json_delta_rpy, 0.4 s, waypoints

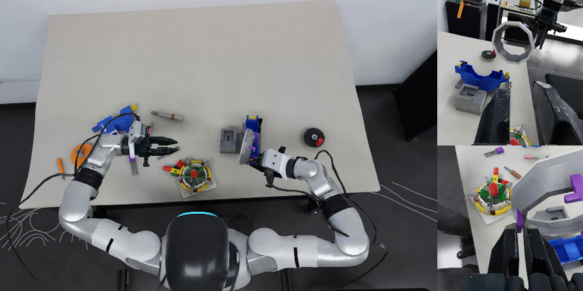R 240 -132 197, 28 79 -55, 96 -27 11, 5. L 281 87 238, 2 -99 -14, -98 -5 20, 19. Camera -10 -36 1051, 34 0 -94, -1 -100 -1

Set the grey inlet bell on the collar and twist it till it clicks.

{"right": {"position": {"x": 24.3, "y": 100.8, "z": 13.8}, "rotation": {"roll": 29.2, "pitch": -12.9, "yaw": 0.8}, "grip": 0.00}, "left": {"position": {"x": 2.8, "y": -12.2, "z": 12.8}, "rotation": {"roll": -4.5, "pitch": 3.5, "yaw": 4.3}}}
